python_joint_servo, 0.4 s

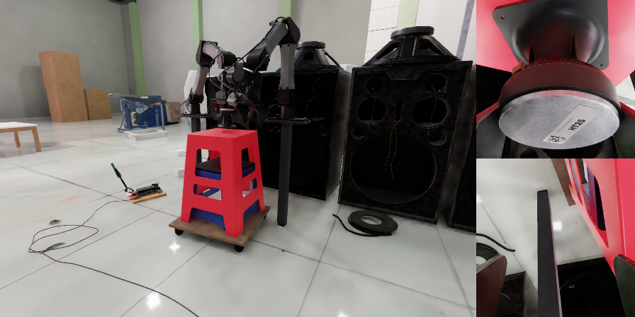R joints 172 93 49 -38 5 0, -250 -264 583, -14 12 -98, 16 98 9, 87. L joints -114 129 106 -70 0 37, -145 -52 611, 2 5 -100, -48 88 3, 80. Camera -1141 -804 684, 80 55 -24, 57 -82 0
right.servo_j([3.000, 1.618, 0.859, -0.656, 0.094, 0.002])
right.gripper.move(0.087)
left.servo_j([-1.996, 2.248, 1.848, -1.218, 0.001, 0.646])
left.gripper.move(0.080)

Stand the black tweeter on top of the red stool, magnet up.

left.servo_j([-2.075, 2.292, 1.965, -1.271, -0.007, 0.695])
left.gripper.move(0.052)
